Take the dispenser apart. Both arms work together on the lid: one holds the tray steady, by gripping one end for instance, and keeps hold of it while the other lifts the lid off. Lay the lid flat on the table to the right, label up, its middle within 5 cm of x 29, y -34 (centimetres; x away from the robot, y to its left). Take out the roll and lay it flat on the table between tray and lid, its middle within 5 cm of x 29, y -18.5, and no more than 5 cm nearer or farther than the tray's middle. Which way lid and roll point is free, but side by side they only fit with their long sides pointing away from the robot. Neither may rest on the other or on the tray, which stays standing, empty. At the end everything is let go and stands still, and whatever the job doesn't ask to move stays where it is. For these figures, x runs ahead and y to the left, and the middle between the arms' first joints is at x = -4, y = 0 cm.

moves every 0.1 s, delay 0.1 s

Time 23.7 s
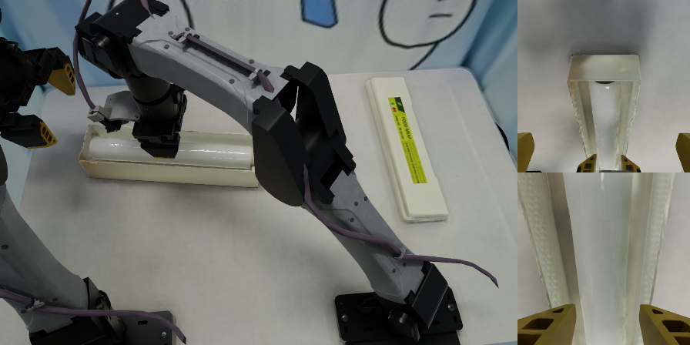C563 R466641335502600500505500600041 L424625336527596497506502600093

R497498498
R498500498
hold
hold
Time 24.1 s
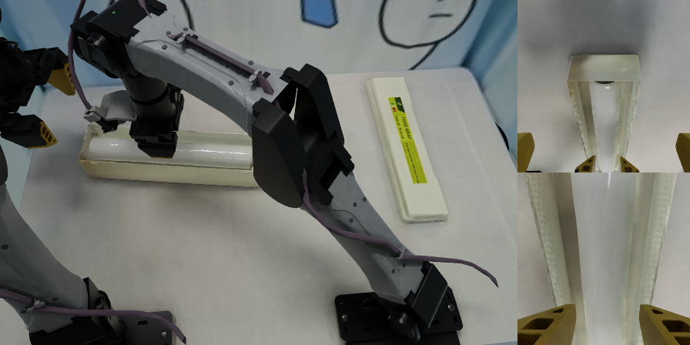C563 R465640335502600501503499600041 L424625336527596497506502600093

hold
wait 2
R500508497
R501515494499501500500
R503515493
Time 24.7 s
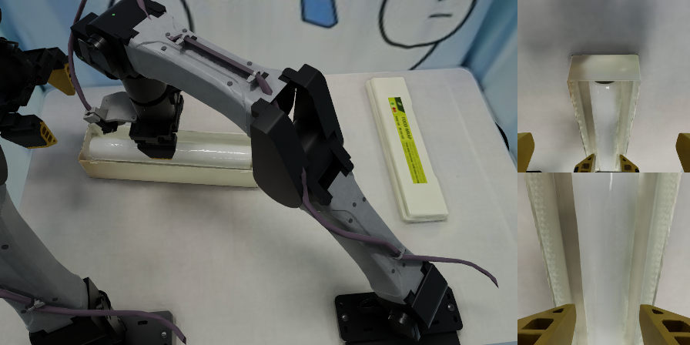C563 R465642334502600500503500600041 L424625336527596497506502600093

R503508495
R501504498
R502503497
R504503495
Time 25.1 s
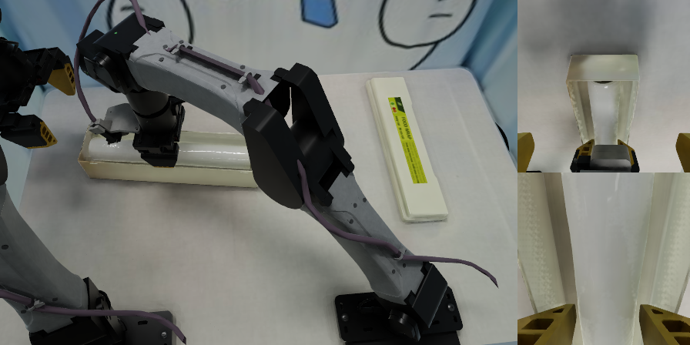C563 R465647334502600500503500600041 L424625336527596497506502600093

R504506495498501500500
R504509495
R504511495497501499500
R504514495497501499500
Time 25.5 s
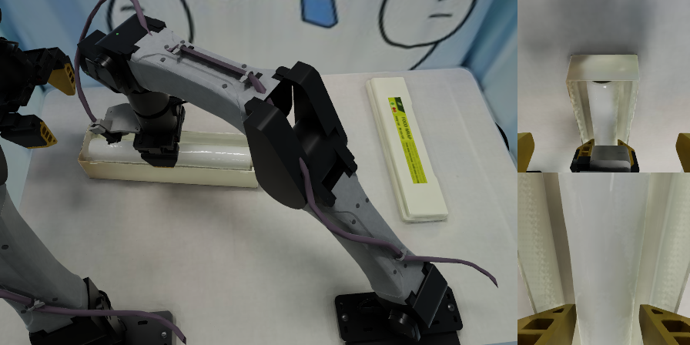C563 R465647334501600500503500600041 L424625336527596497506502600093

R504516495496501499500
R505516495496501499500
R505516494496501498500
R505516494496501498500
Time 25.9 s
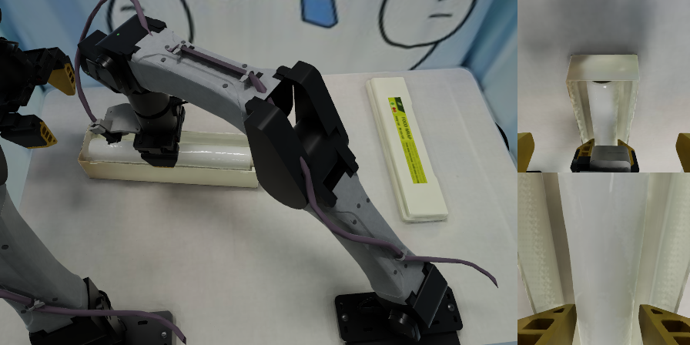C563 R464647334501600501503499600041 L424625336527596497506502600093

R505516495496501498500
R505516494496501498495
R505516494496501498495
R505515495496501498495
R505515495496501498495
